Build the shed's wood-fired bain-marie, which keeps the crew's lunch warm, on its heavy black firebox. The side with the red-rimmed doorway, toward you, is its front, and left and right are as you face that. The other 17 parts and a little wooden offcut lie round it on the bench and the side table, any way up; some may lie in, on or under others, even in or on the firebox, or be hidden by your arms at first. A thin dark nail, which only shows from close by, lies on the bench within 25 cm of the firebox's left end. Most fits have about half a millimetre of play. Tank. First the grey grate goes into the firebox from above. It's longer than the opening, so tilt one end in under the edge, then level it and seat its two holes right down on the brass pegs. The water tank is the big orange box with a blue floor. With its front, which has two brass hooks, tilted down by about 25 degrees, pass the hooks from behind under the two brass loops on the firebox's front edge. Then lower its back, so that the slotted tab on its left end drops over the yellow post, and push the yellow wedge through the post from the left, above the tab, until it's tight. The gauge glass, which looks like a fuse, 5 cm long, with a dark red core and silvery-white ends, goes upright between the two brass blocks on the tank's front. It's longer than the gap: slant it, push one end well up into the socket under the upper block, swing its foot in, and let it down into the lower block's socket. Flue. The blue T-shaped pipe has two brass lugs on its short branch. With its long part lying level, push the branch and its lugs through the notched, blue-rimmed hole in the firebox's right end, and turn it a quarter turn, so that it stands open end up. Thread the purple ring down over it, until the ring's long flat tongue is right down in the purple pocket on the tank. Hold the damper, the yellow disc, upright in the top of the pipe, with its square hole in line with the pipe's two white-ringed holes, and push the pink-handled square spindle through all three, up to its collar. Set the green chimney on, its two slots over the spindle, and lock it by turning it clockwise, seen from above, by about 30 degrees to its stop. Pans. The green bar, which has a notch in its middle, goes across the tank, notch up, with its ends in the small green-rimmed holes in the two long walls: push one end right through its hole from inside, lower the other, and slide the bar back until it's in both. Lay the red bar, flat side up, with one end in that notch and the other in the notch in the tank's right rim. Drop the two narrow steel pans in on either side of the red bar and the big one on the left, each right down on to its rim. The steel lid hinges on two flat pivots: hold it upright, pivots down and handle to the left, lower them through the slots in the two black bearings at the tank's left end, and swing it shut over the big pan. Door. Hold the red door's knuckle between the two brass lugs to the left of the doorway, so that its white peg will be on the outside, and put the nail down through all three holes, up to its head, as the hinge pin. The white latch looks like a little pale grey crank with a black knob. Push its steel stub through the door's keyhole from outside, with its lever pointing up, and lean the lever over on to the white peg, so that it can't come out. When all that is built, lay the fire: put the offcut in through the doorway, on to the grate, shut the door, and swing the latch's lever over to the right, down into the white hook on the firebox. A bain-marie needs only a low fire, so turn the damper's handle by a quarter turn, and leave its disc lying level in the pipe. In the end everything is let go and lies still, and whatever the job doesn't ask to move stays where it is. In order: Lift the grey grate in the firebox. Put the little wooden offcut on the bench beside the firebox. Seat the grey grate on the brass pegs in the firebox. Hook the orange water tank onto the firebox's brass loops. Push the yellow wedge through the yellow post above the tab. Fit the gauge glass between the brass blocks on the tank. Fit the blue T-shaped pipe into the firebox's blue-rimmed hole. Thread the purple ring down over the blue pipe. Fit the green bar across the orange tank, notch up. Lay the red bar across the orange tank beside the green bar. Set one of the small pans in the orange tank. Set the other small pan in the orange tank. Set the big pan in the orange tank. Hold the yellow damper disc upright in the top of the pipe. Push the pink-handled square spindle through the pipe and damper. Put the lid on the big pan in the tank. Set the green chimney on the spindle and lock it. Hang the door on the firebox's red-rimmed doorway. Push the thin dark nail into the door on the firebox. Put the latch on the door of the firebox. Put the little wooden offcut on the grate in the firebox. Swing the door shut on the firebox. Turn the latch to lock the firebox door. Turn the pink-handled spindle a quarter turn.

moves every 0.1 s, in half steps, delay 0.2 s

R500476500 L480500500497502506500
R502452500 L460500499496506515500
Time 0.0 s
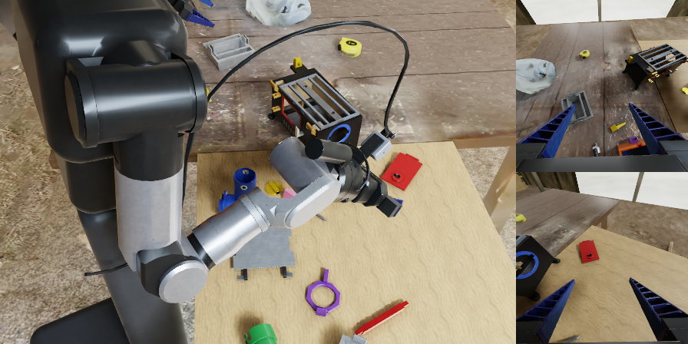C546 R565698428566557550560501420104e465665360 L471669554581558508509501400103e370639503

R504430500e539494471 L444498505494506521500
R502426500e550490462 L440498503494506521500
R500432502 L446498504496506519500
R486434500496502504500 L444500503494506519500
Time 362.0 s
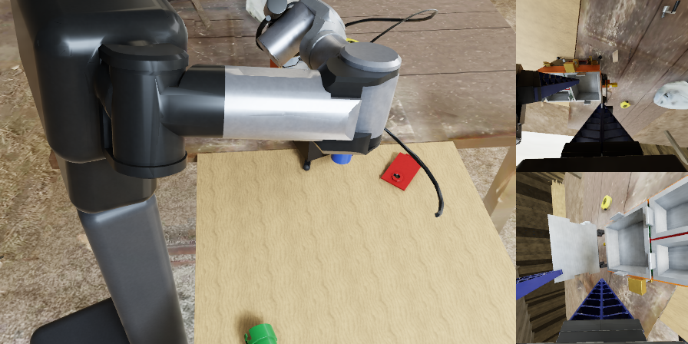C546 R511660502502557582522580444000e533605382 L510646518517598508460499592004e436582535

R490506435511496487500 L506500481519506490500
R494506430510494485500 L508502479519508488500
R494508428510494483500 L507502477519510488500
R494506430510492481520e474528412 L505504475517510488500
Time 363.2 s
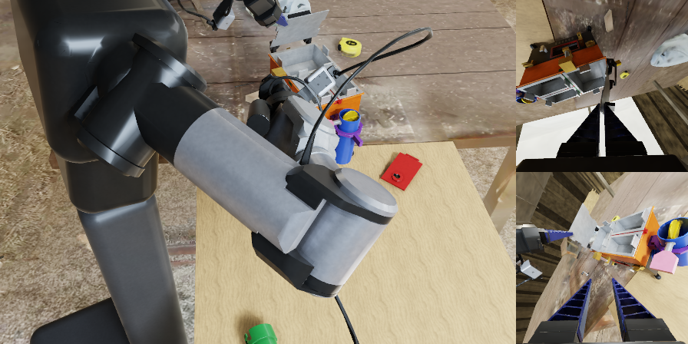C546 R512664459507538592562571466044e519611332 L515649507547580538475471592010e445606532

R502518429500486482500 L502512484516518496500
R502520429498486484500 L503512488516518496500
R506522429496488484500 L502514486516518496500e496530496
R504520429494486485500 L501516488516518498500e492534497
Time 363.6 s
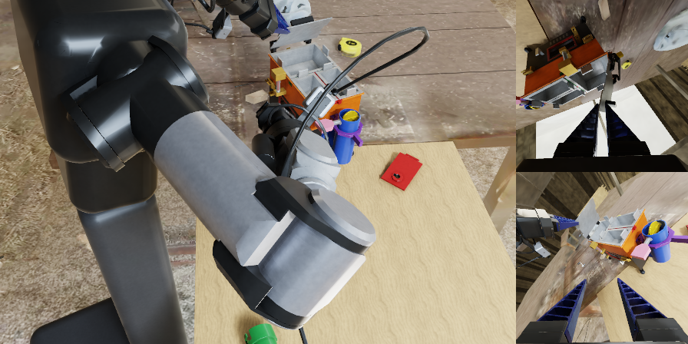C546 R512667444502537593574562474060e510606321 L516651503556573540485462591015e444609532

R504520429492484485500 L501518488514518498500
R504520429494484485500 L503514490514520498500
R504520429492484487500 L501516492514520502500
R504522427491484489500e494450497 L501516494514518502500e488514501
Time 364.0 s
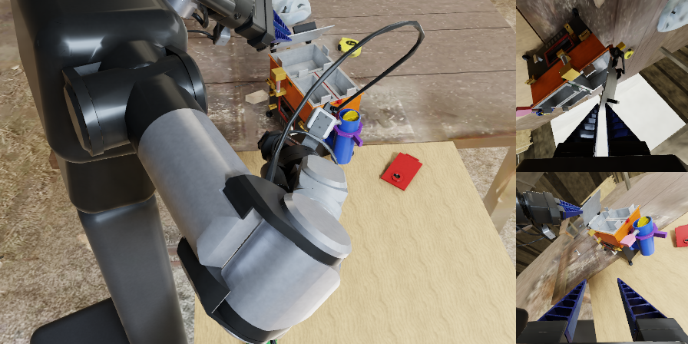C546 R512670430495540591584551482060e503599314 L517654500564567539497452588015e443613532

R504522429490484487500 L501516494514518502500e488516501
R504524429489484489500 L501518492515518504500
R502522429487482491500 L501516494515518506500
R504522429487482491500 L502516496515518506500
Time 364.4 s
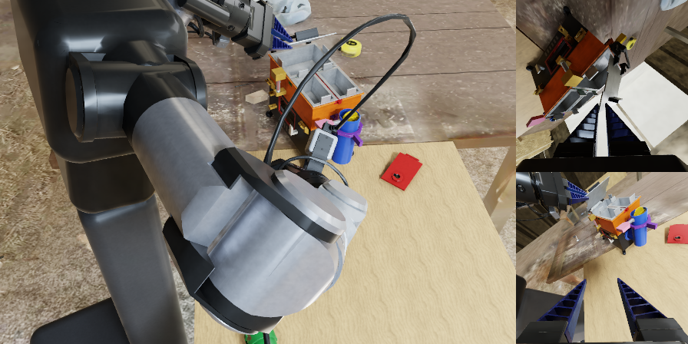C546 R513674417489546588590543489060e501591313 L518657498568564537508444582015e441615532

R504524429485482492500 L504514498513518507500
R502526429485482492500 L504514500513518509500
R502524431485480494500 L504514502513516509500
R502524429483480496500 L504514502513514511505
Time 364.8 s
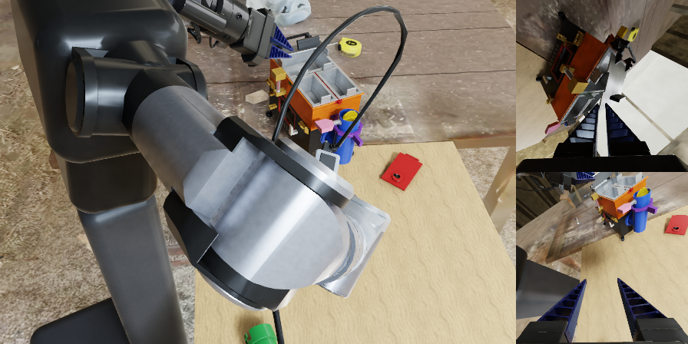C546 R513679401480556580594535499060e502583315 L518662495570564532525436573015e439614533

R504524431483482496500 L504516502512516513505
R502522433484482498500 L506512501512516513500
R502522433484482500500 L502510502510512515500
R504524433482482500500 L500510500508512517500
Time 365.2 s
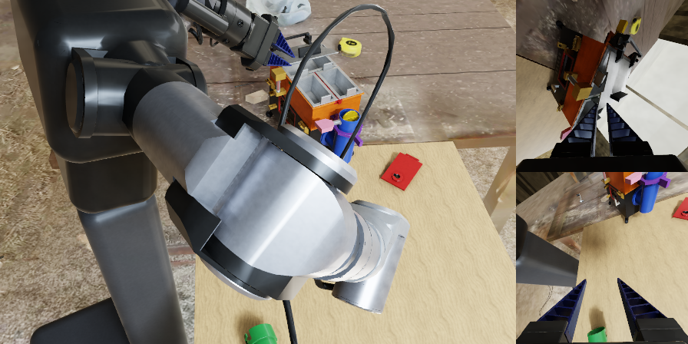C546 R513683388472564571594533508060e502581316 L519665494568567529538434565019e439612534

R505522439484484500500 L502506500508510515500
R505522441484484500500 L502502504506506513495
R502526435480482502500 L502502504506504513495
R501524441482484504500 L502500502505502511500
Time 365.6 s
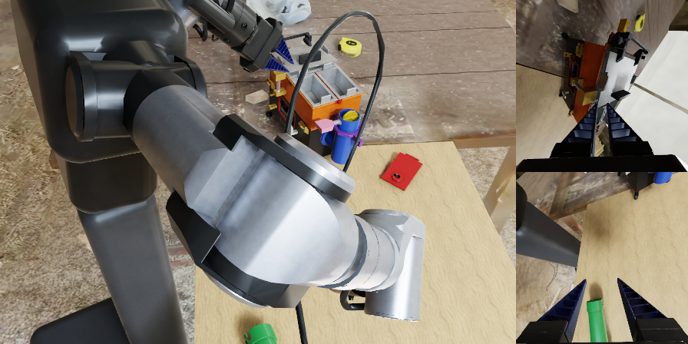C546 R514688374463573558593534516060e502583316 L518668493562574526552436556019e441609534

R503524443484486504500 L500498502503500506500
R503528437481486506500 L496496502
R503526443483486506500 L496496502
R504526447483486506500 L494496501
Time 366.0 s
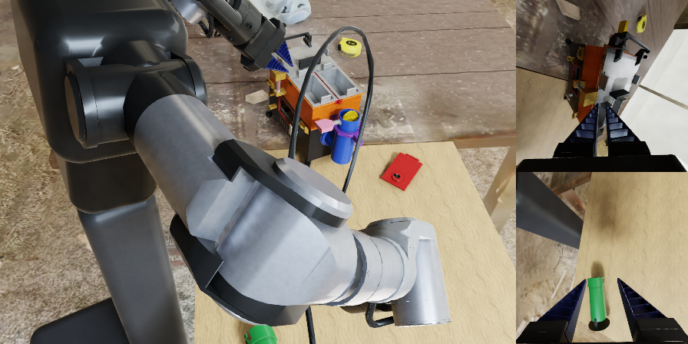C546 R514694359454579540589540523060e503590315 L517669493557578527559439553015e444607533

R503530439479486509500 L492494501
R502528447483488508500 L494492501
R502526451485490508500 L492488499
R501524454483490508500 L490486499
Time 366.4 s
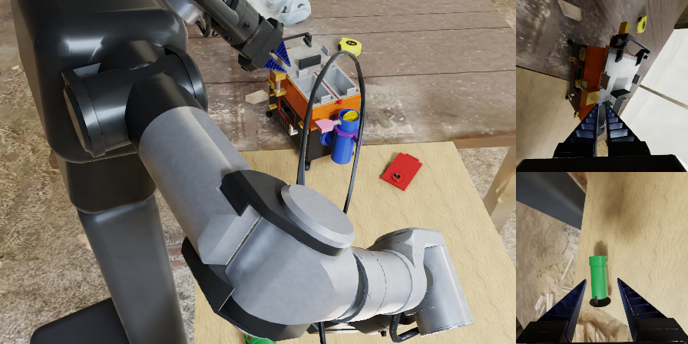C546 R514699347446581523584548526060e505599316 L516669493556578527559439553015e444607533

R502520462485492508500e522518520 L492484499
R500516470489492507500e522510518 L494486499
R500510480494496503500 L498488500
R498510486496496502500 L494486501
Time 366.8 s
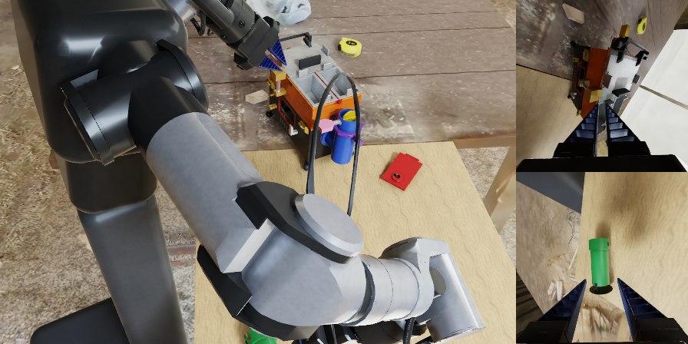C546 R514704338440580511579556525060e508605318 L514668492556578527559439553015e443606533

R500508482494496503500 L492480499
R498508484494496503500 L492480497
R498508486496496502500e514496513 L494482499
R499508490496498502500e516494512 L494486501e504476502
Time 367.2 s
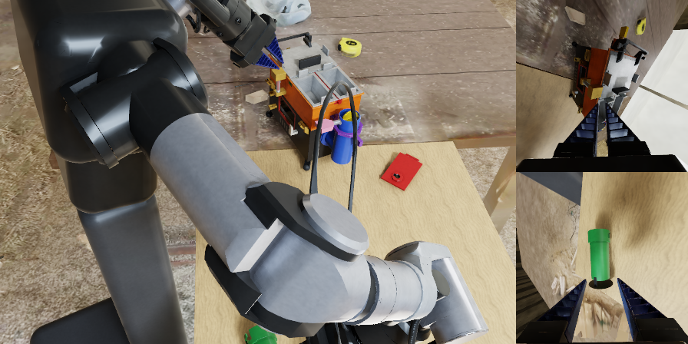C546 R515705334439579506577558525060e509606320 L512665491556578527559439553015e443605533

R500504486494498503500 L496486502e504474500
R499504490 L496488500
R499506490498496502500 L496488500
R499504492 L496490500
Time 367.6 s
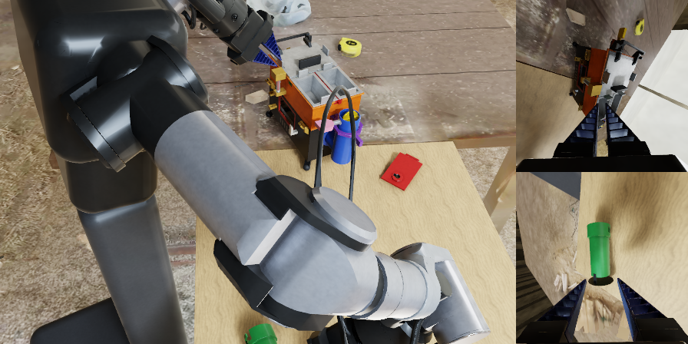C546 R515707332438578503576560525060e512606322 L510663490556578527559439553015e444602533

Re511490507 L500492502
Re511484507 L502496502e504484500
R500500496 L502496502e504484500
L502496504
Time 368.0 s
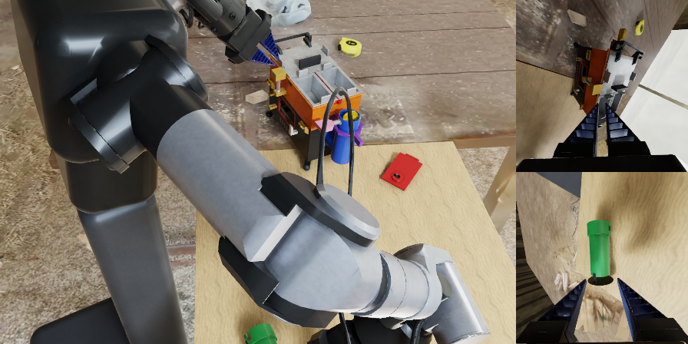C546 R515707331437577502575561526060e513606323 L510663490556578527559439553015e444601533

L500498504
L500498504
L502498504
L502496504
L502496504
L502498504
L502496504
L502496504
L502496504
L502496504
L502496504
L500498504
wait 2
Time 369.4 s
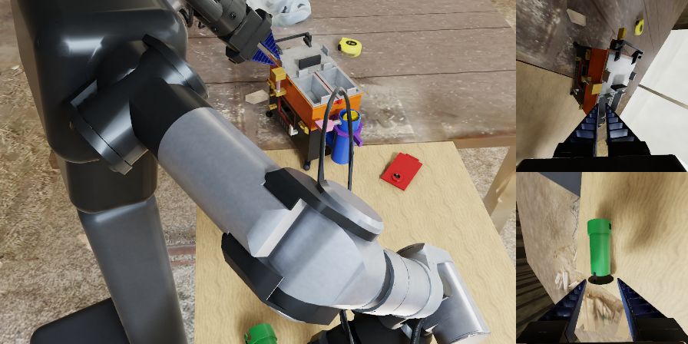C546 R515707331437577501575561526060e513606323 L510662490556578527559439553015e444600533

hold
R486510500
R474520501
R468524500
R474522499
